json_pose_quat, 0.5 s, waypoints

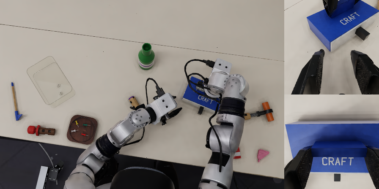R 367 -175 51, 15 -4 -99, -26 -96 0, 64. L 312 -73 52, 52 -70 -49, -80 -60 0, 36. Camera 88 7 970, 25 3 -97, 14 -99 0
{"right": {"position": [0.367, -0.175, 0.051], "rotation": [0.012, 0.988, -0.132, 0.079], "gripper": 0.064}, "left": {"position": [0.312, -0.073, 0.052], "rotation": [0.227, 0.770, -0.389, 0.452], "gripper": 0.036}}

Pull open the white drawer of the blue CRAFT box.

{"right": {"position": [0.375, -0.172, 0.053], "rotation": [0.028, 0.951, -0.295, 0.082], "gripper": 0.023}, "left": {"position": [0.312, -0.073, 0.051], "rotation": [0.224, 0.770, -0.390, 0.452]}}
